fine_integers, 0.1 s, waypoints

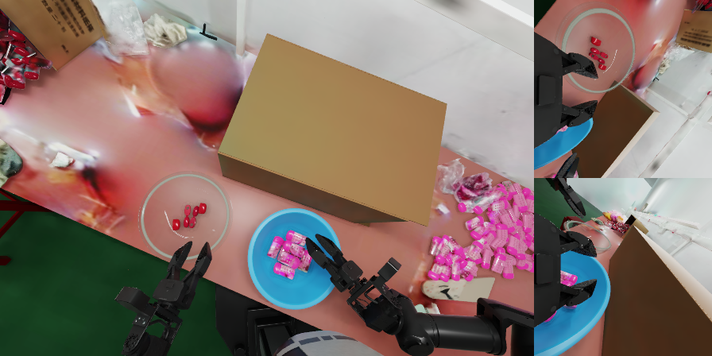R 302 -56 193, 75 49 -45, 10 -76 -65, 55. L 306 287 197, 80 -35 -48, -6 -85 52, 54. Camera 350 185 910, 20 -15 -97, -6 -99 14
30164,-5639,19294,-22083,2562,-10520,5482,30617,28743,19668,23264,2665,12001,5407

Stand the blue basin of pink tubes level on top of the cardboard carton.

29260,-6731,18906,-22267,2761,-10469,5466,30154,27614,19282,23185,2446,11759,5528
